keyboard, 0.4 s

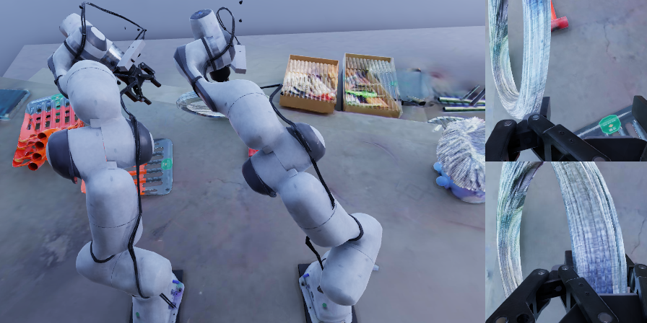R -71 752 821, 18 98 4, 3 4 -100, 49. L -350 717 801, 58 81 -6, -26 11 -96, 86. Camera 1093, -2 83 56, 100 2 0

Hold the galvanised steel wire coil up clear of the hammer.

R> x39 L> d71 r5 w33 e3 l5
